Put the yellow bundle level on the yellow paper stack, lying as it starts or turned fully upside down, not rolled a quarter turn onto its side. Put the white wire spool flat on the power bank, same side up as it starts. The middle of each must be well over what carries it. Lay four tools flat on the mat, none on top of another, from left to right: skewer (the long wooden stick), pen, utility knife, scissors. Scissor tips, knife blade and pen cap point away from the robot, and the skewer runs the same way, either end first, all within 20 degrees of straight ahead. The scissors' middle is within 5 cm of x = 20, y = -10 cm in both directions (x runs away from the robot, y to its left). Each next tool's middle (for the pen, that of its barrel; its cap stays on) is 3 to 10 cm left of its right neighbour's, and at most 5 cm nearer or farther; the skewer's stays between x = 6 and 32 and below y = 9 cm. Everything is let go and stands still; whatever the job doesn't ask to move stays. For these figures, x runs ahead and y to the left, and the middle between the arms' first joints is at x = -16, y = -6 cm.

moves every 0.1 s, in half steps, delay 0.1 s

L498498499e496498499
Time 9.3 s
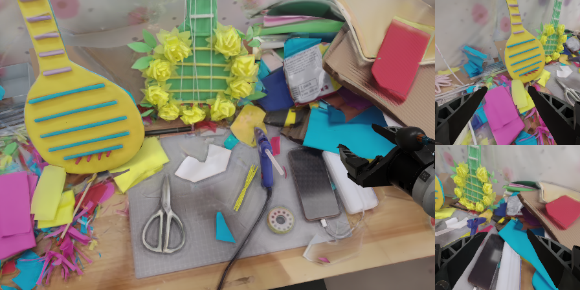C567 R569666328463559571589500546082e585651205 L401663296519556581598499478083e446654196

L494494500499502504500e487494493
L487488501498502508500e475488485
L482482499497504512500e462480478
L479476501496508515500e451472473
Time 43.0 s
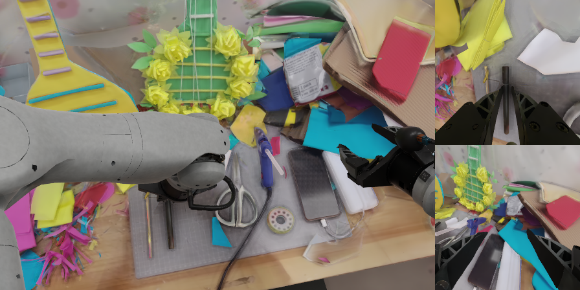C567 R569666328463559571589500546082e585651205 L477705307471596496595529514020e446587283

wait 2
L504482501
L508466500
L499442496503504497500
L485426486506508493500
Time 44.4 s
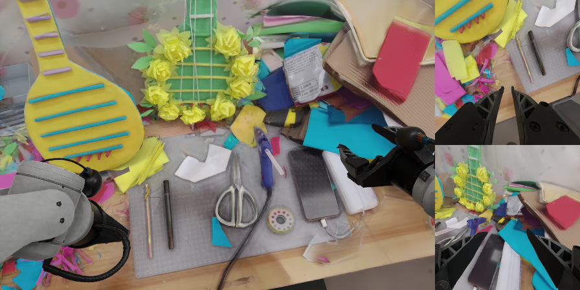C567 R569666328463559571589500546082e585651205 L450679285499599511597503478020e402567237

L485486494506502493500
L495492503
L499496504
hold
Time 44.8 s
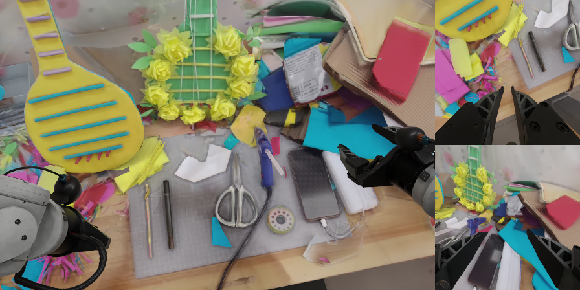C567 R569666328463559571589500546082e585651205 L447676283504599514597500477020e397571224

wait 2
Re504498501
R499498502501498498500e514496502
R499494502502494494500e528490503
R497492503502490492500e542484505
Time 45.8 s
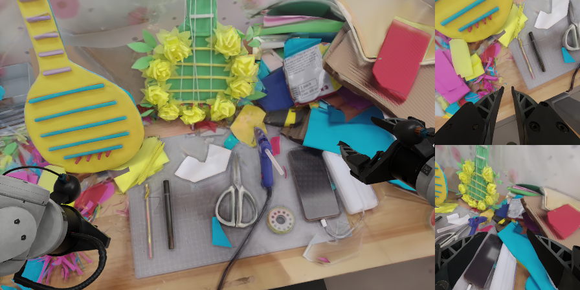C567 R568663329460561569583493555082e598645208 L447676283503599514597500477020e397571224

R482498499498478485500e584444526
R476500496496478484500e586436535
R471504492496476484500e584426542
R466510487493476486500e580418550
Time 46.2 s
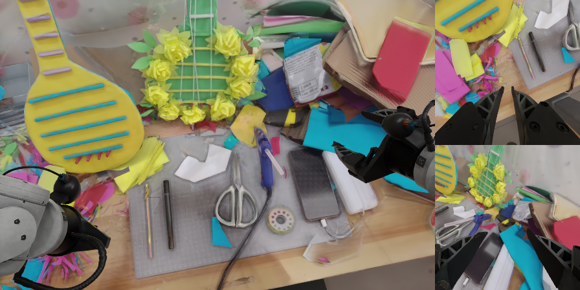C567 R563662329456565562573485567082e615633214 L447676283503599514597500477020e397571224

R465518483489476485500e571412560
R463524476488474482500e562408570
R464530472486476482500e552404578
R463536466484478483500e538402584
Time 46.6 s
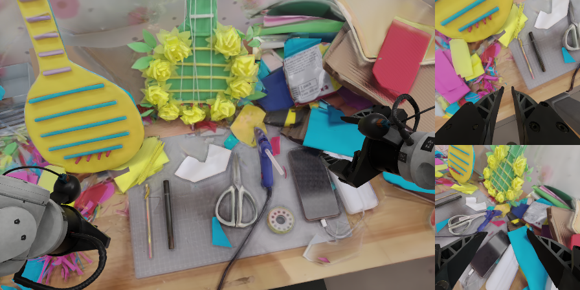C567 R555665326454574549558483580082e629615227 L447676283503599514597500477020e397571224

R467540460482478483500e524404591
R472544458480480480500e510406596
R477548455481482478500e497412598
R482550450481482478500e483416597
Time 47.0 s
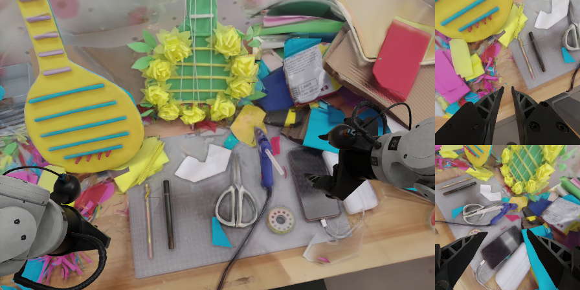C567 R549673318458585532544488589082e633596245 L447676283503599514597500477020e397571224

R486550449481484478500e472428594
R494548451483486479500e462434589
R498546450483488477500e455442585
R506544452485490478500e451450578
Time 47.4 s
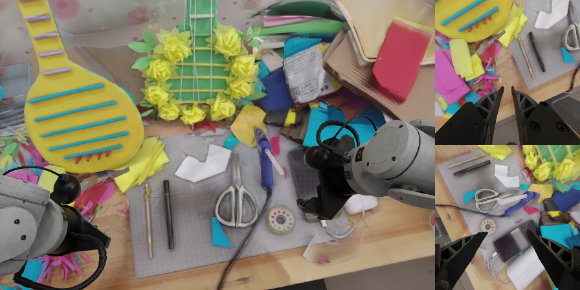C567 R546682308468593517533494594082e628581264 L447676283503599514597500477020e397571224

R507540456487490478500e448458571
R512536460489492481500e449466563
R511530464490492483500e451474553
R512526470494494484500e455480544
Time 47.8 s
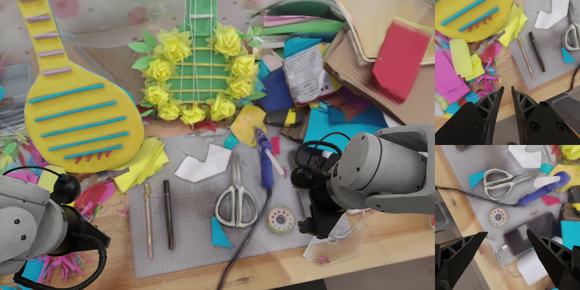C567 R547689299481598507527499596082e618573278 L447676283503599514597500477020e397571224

R510520478495494486500e462486536
R509514482494496490500e473492524
R507508489498498493500e484496514
R505504497e492498506
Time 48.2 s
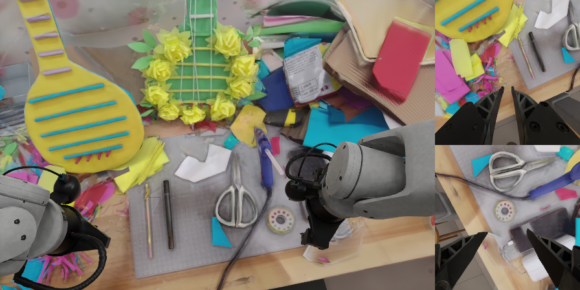C567 R549693295489599503524500597082e611570284 L447676283503599514597500477020e397571224

R503502497
hold
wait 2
R486508498501508504500
R471516501502514509500
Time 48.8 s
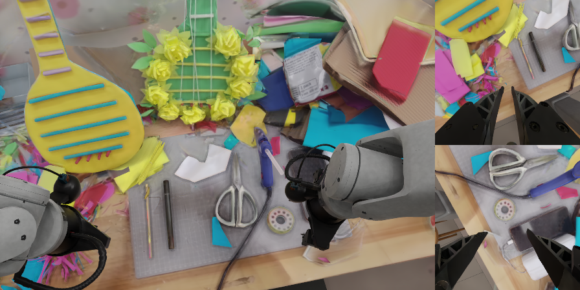C567 R549693295490599503525499597082e610571285 L447676283503599514597500477020e397571224

R456528501503520513492
R449536505504524516492
R465544501501514511495
R481548501
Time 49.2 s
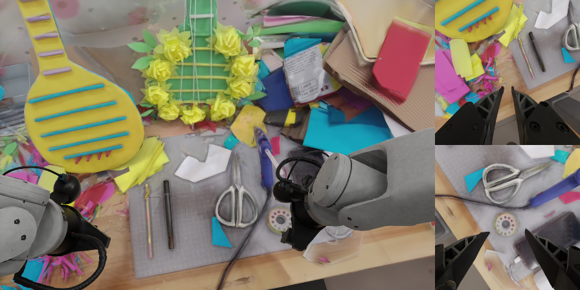C567 R540699296481598507538500593075e608577289 L447676283503599514597500477020e397571224

R491536502e454504534
R495524503e455492530
R503512505502500499460
R503504505502500499460
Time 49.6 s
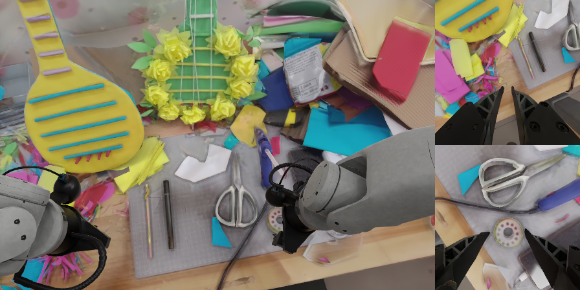C567 R538706296480598508538501592067e602580294 L447676283503599514597500477020e397571224

R500500500500500500460
R498500499500500500460
R500500500500500500460
R500500500500500500460
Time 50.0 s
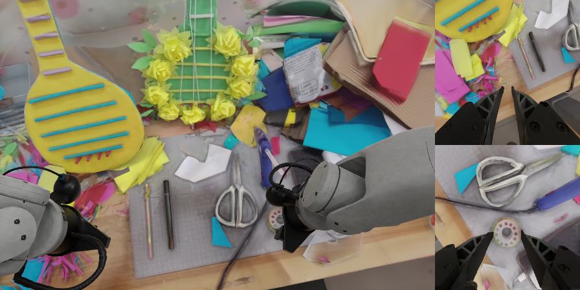C567 R538706296481598508539500592054e601579294 L447676283503599514597500477020e397571224

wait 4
R504484499
R509468498
R528448505
R546436514e548438448
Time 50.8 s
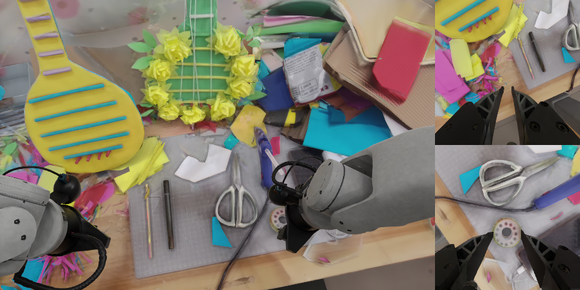C567 R540702296481598508538500592054e604576291 L447676283503599514597500477020e397571224

R571452537e553446439
R591474555
R611490566
R616494571
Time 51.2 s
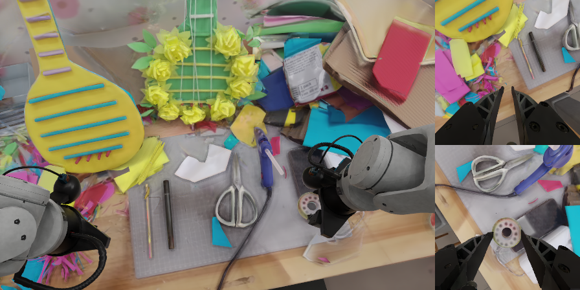C567 R555694302480598507537501593054e614567280 L447676283503599514597500477020e397571224

R605498566
R590500558
R557518535
R530532518
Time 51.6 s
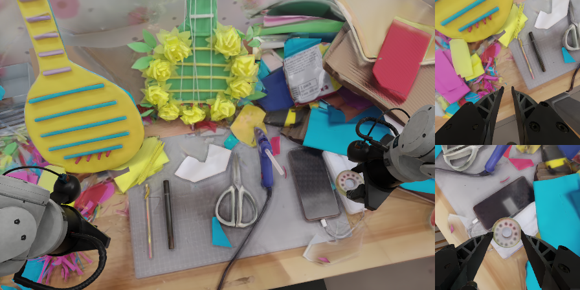C567 R574694314481598508538500593054e618565275 L447676283503599514597500477020e397571224

R510534503
R503526503
R499514502
R500504500
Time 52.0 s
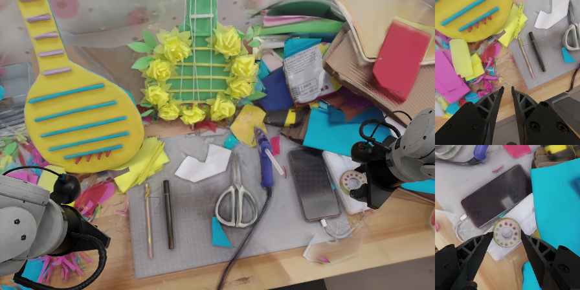C567 R576700315481598508538500592054e617568277 L447676283503599514597500477020e397571224

hold
hold
R502502501500500500517
R502502501500500500517
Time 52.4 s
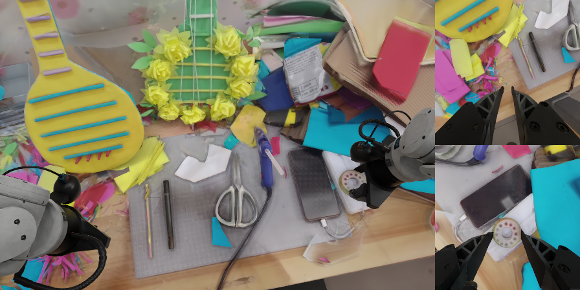C567 R576700315481598508538500592055e617568277 L447676283503599514597500477020e397571224

R502502501500500500513
hold
hold
hold
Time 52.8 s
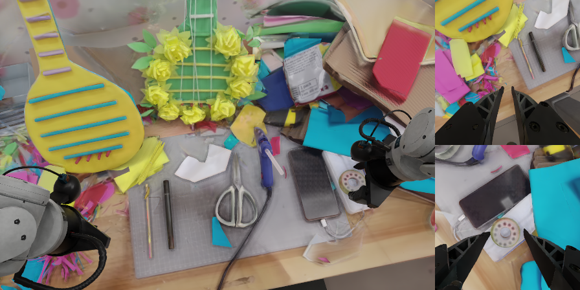C567 R577700316481598508538500592069e617568277 L447676283503599514597500477020e397571224

hold
R503486497
R505472495
R496454509
R486444521
R459450547
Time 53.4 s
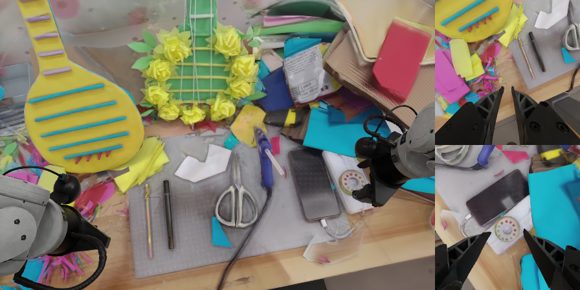C567 R576694316481598507539501592069e617565275 L447676283503599514597500477020e397571224

R437464566
R419472580
R414476583
R411484587506486493495
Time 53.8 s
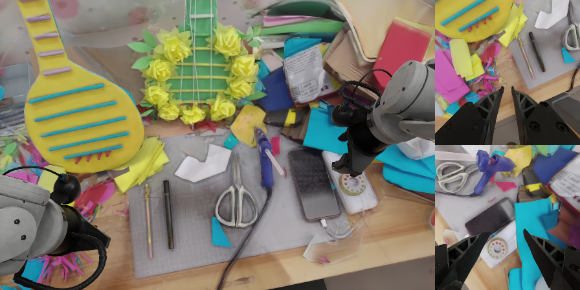C567 R563686329481598508539500592069e609562282 L447676283503599514597500477020e397571224

R411492589512472487495
R411504582513462481489
R415512579516458477491
R436532562512470485493
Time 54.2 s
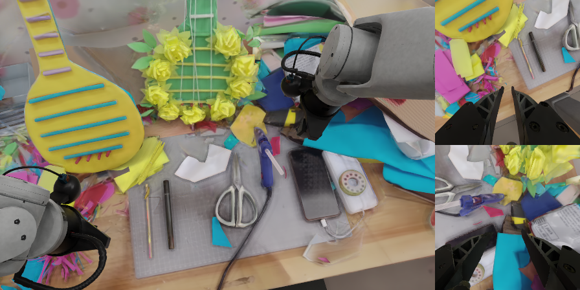C567 R546685346490599512518489598059e590563295 L447676283503599514597500477020e397571224

R455546544506482491500
R481548524502492494500
R488538513
R497520505
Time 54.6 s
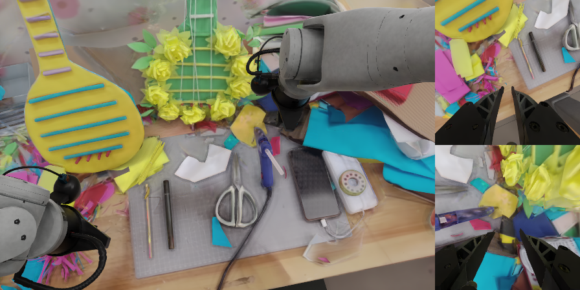C567 R538693354494599516505485599054e576569302 L447676283503599514597500477020e397571224

R497506503
R497498503
R497498503
R497498503
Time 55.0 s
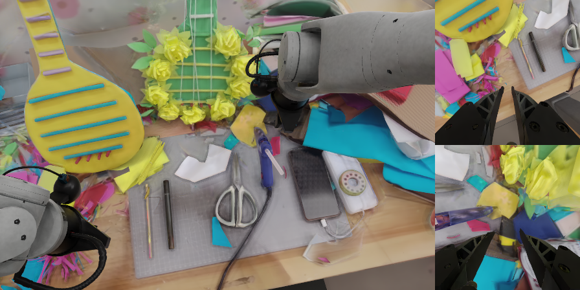C567 R538695354494599516505485599054e575572303 L447676283503599514597500477020e397571224

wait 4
R499510504499504502500
R498522506499510502500
R500534506500508500500
R498540506
R498532506
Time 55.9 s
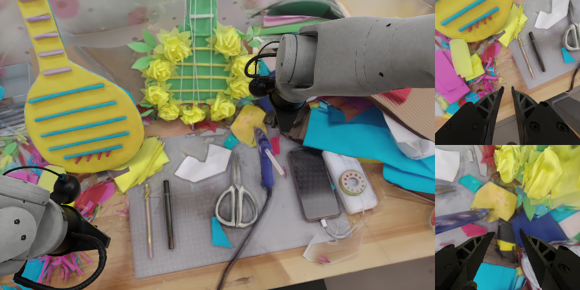C567 R537700356494599516509485598054e574575303 L447676283503599514597500477020e397571224

R499520504e476508504
R499508502500502500460e481498501
R506504502501500498460
R507504498500500500460
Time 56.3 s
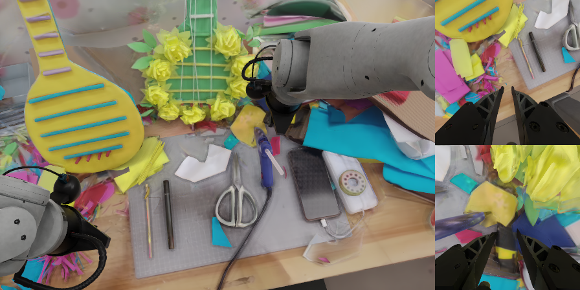C567 R536703357494598516510484598042e571577304 L447676283503599514597500477020e397571224

R507502498501500498460
R507502498501500498460
R507502498
R505502497
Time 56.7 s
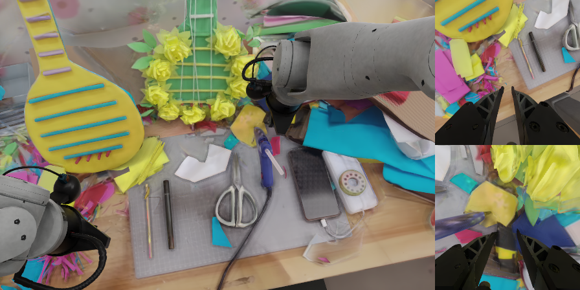C567 R536703357494598517509484598042e571577304 L447676283503599514597500477020e397571224

R504502499
R504502499
R504502499
R504502499
R502502499
hold
R504502499
R504502499
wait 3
R502500499509502498490
R502496499519504499490
R513496491513512499490
R526496486504522499490
R538498479496528499490e516486496
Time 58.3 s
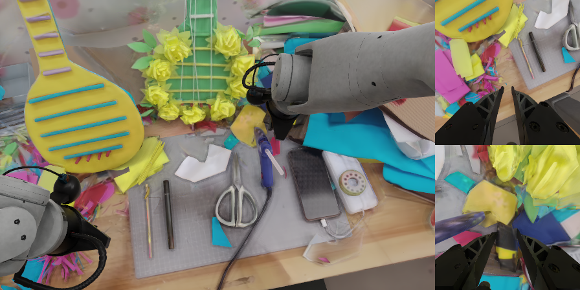C567 R538703356496596526517475595042e574575303 L447676283503599514597500477020e397571224

R546498473492532500490e516484494
R546496473491520502490
R537496477492508506490
R536494480493500511490
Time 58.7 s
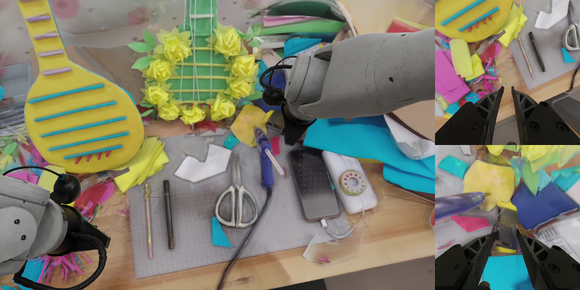C567 R547702351499598522532480593042e579573302 L447676283503599514597500477020e397571224

R535494484497494512490
R520488493504494524490
R498480499509496537490
R482478506508494531490e539494483
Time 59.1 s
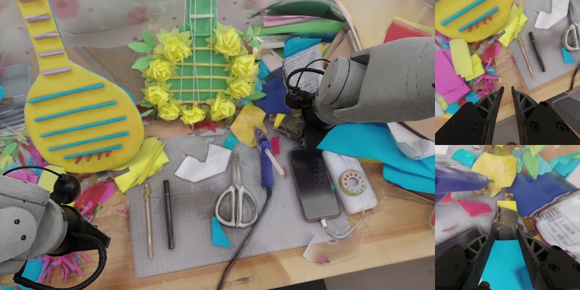C567 R552701349485597521530484594042e588571299 L447676283503599514597500477020e397571224

R469478508505488520490e510492494
R439466513504472516490
R416456522505462514490
R405438517499464498490
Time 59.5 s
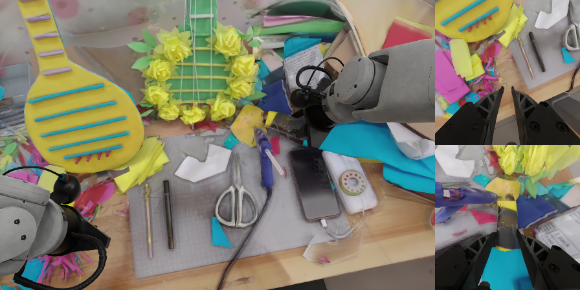C567 R544697349468593520519486597042e590570297 L447676283503599514597500477020e397571224

R407426507492470483490
R398422494490482477490
R399430484487494472490
R383458464489514485490
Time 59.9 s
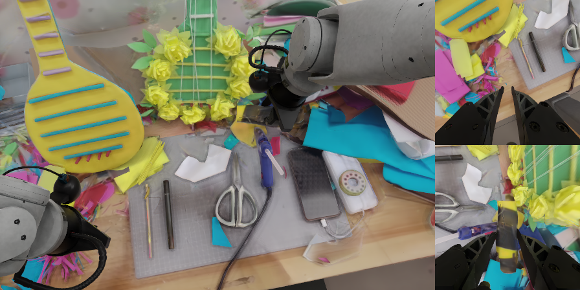C567 R527684347480598506502494600042e576563300 L447676283503599514597500477020e397571224

R372482459499534498490
R384502439496536501490
R394510431495532503490
R429510447498526501490
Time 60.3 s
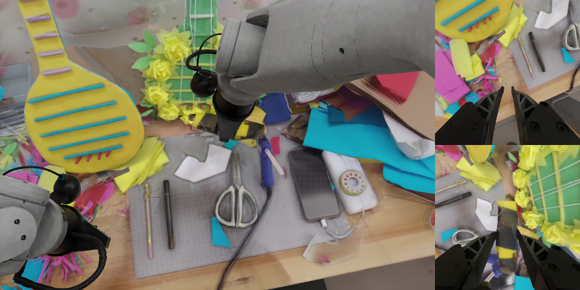C567 R505682338486599507525497597042e563562301 L447676283503599514597500477020e397571224

R456508455498520501490
R469512451499540502490
R470520432501558502490
R477532405500568500490
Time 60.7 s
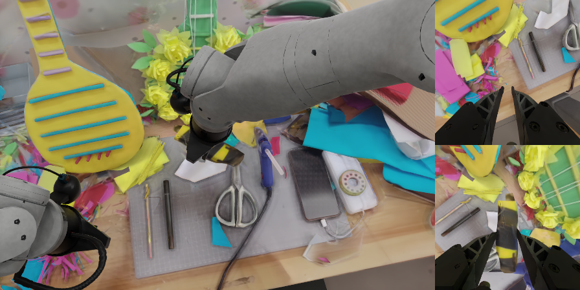C567 R497686326488599511557497582042e558566302 L447676283503599514597500477020e397571224

R487538391500576500490
R492540386498576499490
R493538391498574501490
R492532419499554502490
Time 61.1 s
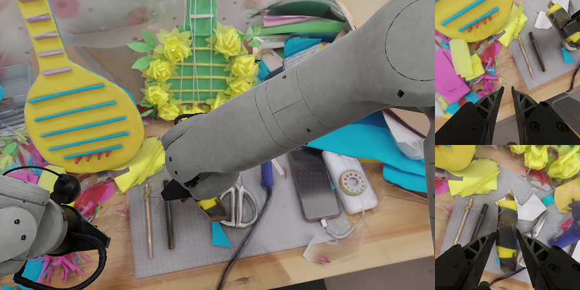C567 R496693308496599516590497543042e554571303 L447676283503599514597500477020e397571224

R492526444500536500490
R492526473500518500490e508560510
R491530485e514556508
R494520492
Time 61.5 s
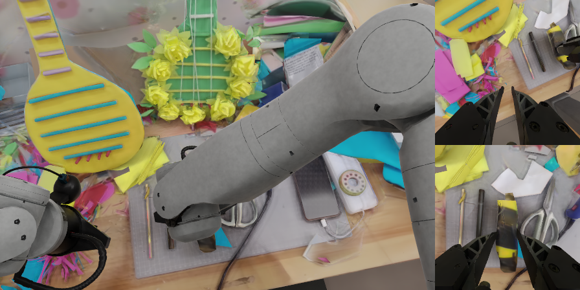C567 R496700298500599517597496522042e552580304 L447676283503599514597500477020e397571224

R492504498
R493496504
R493496502
R493496502
R493496502
R493496502
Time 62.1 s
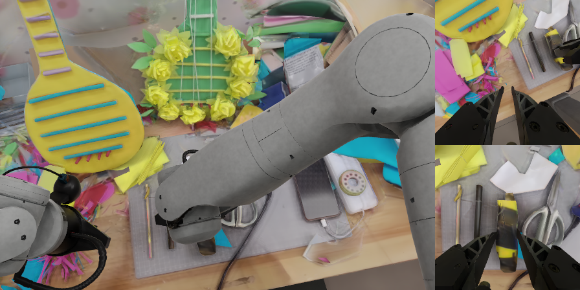C567 R496701298500599516598497522042e552584304 L447676283503599514597500477020e397571224

R496498501
hold
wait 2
R497506497500502500490
R494514492500506500490
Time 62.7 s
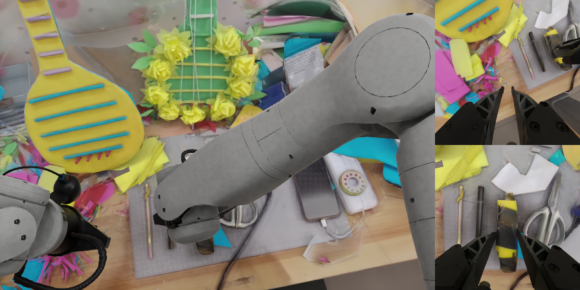C567 R495701298499599516598497521042e552584304 L447676283503599514597500477020e397571224

R496518493
R499518496
R499512504
R500508508
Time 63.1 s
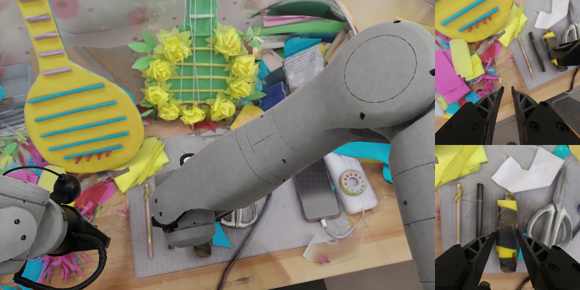C567 R494704297500599516598497519042e551586304 L447676283503599514597500477020e397571224

R499504510
R499502510
R500502506
hold
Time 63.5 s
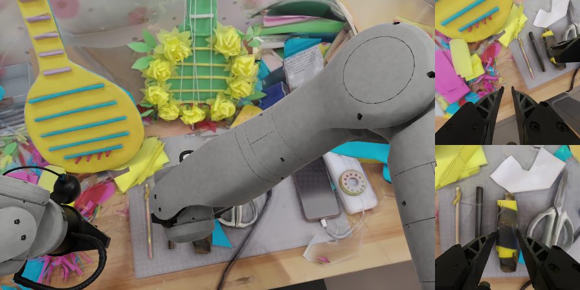C567 R494705299500599516598497519042e551587304 L447676283503599514597500477020e397571224

hold
hold
R502502501500500500514
R502500501500500500509
R502500501500500500506
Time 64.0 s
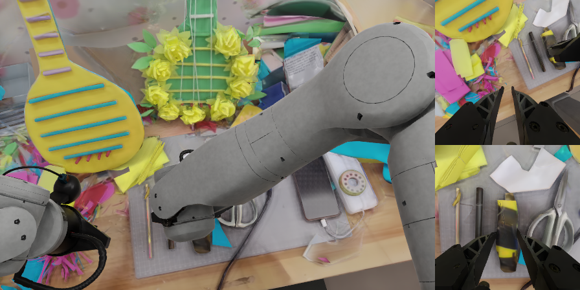C567 R494705299500599516598497519047e551587304 L447676283503599514597500477020e397571224

hold
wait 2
R501482496
R502462492
R523436490
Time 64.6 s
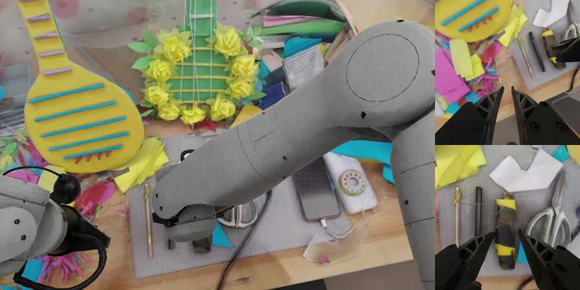C567 R494703298500599516598497519050e553585304 L447676283503599514597500477020e397571224

R545420485
R583426484e601454499
R610438483e629462490
R627452481492488498500
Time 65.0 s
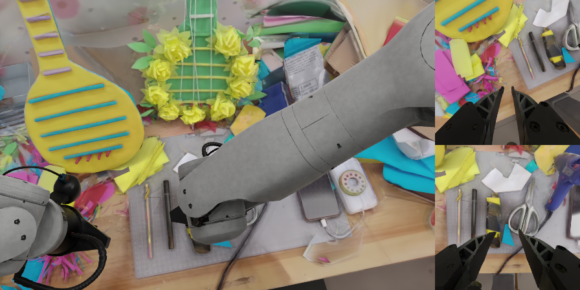C567 R507689296500599517598497519050e567575303 L447676283503599514597500477020e397571224

R632458487488474497500
R632468495484464498500
R629476496480458497500
R594484504486472496500
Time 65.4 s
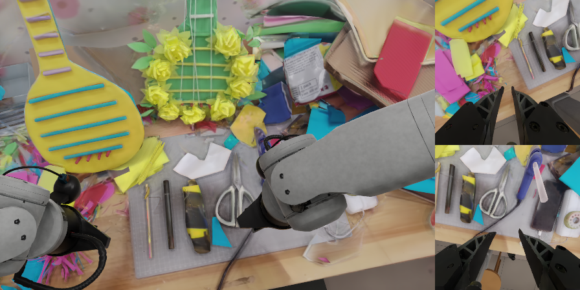C567 R534681293499600506591499542050e595567294 L447676283503599514597500477020e397571224

R559490503492484498500
R526494503496492499500e530506479
R508498502
hold
